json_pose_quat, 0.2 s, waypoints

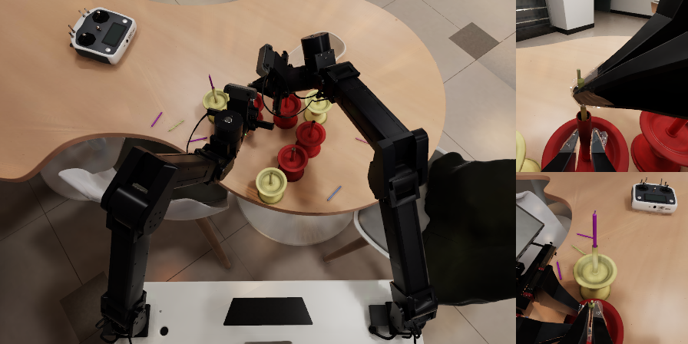R 531 26 149, 15 90 -42, 99 -17 -1, 3. L 526 40 96, 92 -28 -26, -29 -96 0, 10. Camera -43 12 902, 41 1 -91, -1 -100 -1
{"right": {"position": [0.531, 0.026, 0.149], "rotation": [0.352, -0.646, -0.540, -0.410], "gripper": 0.003}, "left": {"position": [0.526, 0.040, 0.096], "rotation": [0.088, 0.786, -0.117, 0.600], "gripper": 0.010}}

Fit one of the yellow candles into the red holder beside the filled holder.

{"right": {"position": [0.531, 0.026, 0.142], "rotation": [0.353, -0.646, -0.539, -0.409], "gripper": 0.000}, "left": {"gripper": 0.000}}
